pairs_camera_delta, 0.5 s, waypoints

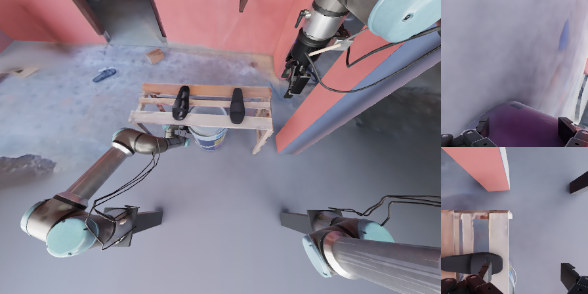R 227 -208 482, 0 38 93, -7 92 -38, 88. L -205 -192 1295, 76 -7 65, 39 -75 -54, 87. Camera 1178, -1 -38 -92

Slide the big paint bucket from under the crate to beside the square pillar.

R: position x=+0 y=+0 z=+0 grip=-1 | L: position x=+21 y=+1 z=-11 rotation rx=+0.6 ry=+1.6 rz=+1.1 grip=+1
